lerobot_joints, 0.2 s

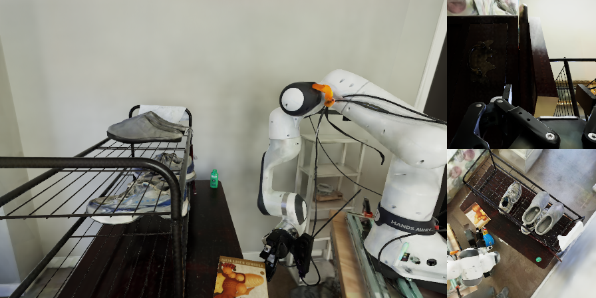R joints -20 60 0 -132 85 92 -101, 343 162 11, 25 97 0, 1 0 100, 86. Camera 288 682 510, 33 -90 -27, -93 -36 5
{"j1.pos": -19.7, "j2.pos": 59.8, "j3.pos": -0.1, "j4.pos": -131.8, "j5.pos": 84.8, "j6.pos": 91.5, "j7.pos": -101.0, "grip.pos": 98}

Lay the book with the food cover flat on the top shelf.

{"j1.pos": -19.7, "j2.pos": 59.8, "j3.pos": -0.1, "j4.pos": -131.8, "j5.pos": 84.8, "j6.pos": 91.5, "j7.pos": -101.0, "grip.pos": 51}
